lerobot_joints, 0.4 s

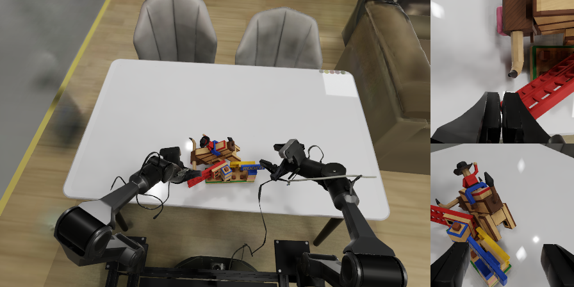R joints -1 73 -45 70 43 -92, 310 -142 203, 52 68 -52, 79 -62 -3, 61. L joints -27 85 -48 -2 38 -33, 265 149 92, 33 -18 -93, 3 -98 20, 0. Camera -101 13 960, 51 4 -86, 7 -100 0
{"right_j1.pos": -0.6, "right_j2.pos": 73.1, "right_j3.pos": -44.7, "right_j4.pos": 70.3, "right_j5.pos": 42.7, "right_j6.pos": -91.7, "right_grip.pos": 64, "left_j1.pos": -27.0, "left_j2.pos": 85.3, "left_j3.pos": -48.1, "left_j4.pos": -1.8, "left_j5.pos": 37.6, "left_j6.pos": -33.3, "left_grip.pos": 0}

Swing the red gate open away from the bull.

{"right_j1.pos": -0.6, "right_j2.pos": 73.1, "right_j3.pos": -44.7, "right_j4.pos": 70.3, "right_j5.pos": 42.7, "right_j6.pos": -91.7, "right_grip.pos": 63, "left_j1.pos": -39.2, "left_j2.pos": 78.9, "left_j3.pos": -42.4, "left_j4.pos": 1.6, "left_j5.pos": 37.1, "left_j6.pos": -37.9, "left_grip.pos": 0}
